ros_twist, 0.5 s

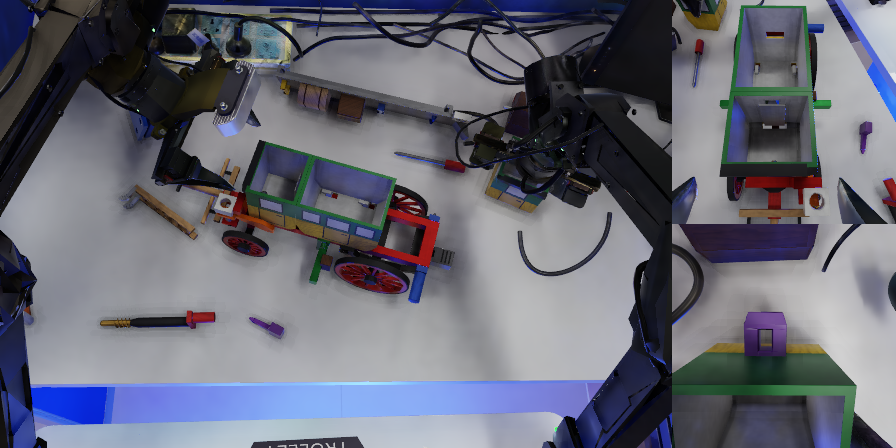R 395 -313 52, 24 -12 -96, -44 -90 0, 86. L 363 70 183, -23 -68 -69, -95 31 0, 86. Camera -4 10 856, 38 -7 -92, -4 -100 6

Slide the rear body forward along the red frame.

right_twist: {linear: {x: 0.003, y: 0.000, z: -0.010}, angular: {x: 0.00, y: 0.00, z: -0.01}}
right_gripper: {position: 0.086}
left_twist: {linear: {x: 0.000, y: 0.000, z: 0.000}, angular: {x: 0.00, y: 0.00, z: 0.00}}
left_gripper: {position: 0.086}
